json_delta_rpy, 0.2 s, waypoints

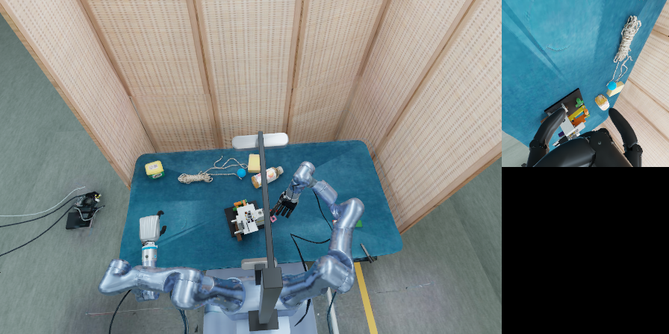R 312 -66 247, -24 93 -28, 41 -17 -89, 19, tips -29 100 108, -50 114 132, -52 87 95, -55 85 65, -70 83 53. L 332 409 206, 53 -50 -69, 82 7 57, 51, tips 25 94 124, 45 132 140, 38 76 82, 48 74 63, 62 70 51. Camera -181 36 1406, 54 -2 -84, -6 -100 -1

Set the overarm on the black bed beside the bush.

{"right": {"position": {"x": -1.4, "y": 7.9, "z": 4.8}, "rotation": {"roll": 0.8, "pitch": 1.4, "yaw": -0.5}, "grip": 0.00, "thumb": {"thumb_x": 0.0, "thumb_y": 0.0, "thumb_z": 0.1}, "index": {"index_x": 0.0, "index_y": -0.3, "index_z": -0.1}}, "left": {"position": {"x": 0.1, "y": 0.0, "z": 0.1}, "rotation": {"roll": 0.1, "pitch": 0.0, "yaw": 0.0}, "grip": 0.55, "thumb": {"thumb_x": -0.1, "thumb_y": 0.1, "thumb_z": -0.2}, "index": {"index_x": 0.0, "index_y": -0.1, "index_z": 0.0}, "little": {"little_x": -0.1, "little_y": 0.0, "little_z": -0.2}}}
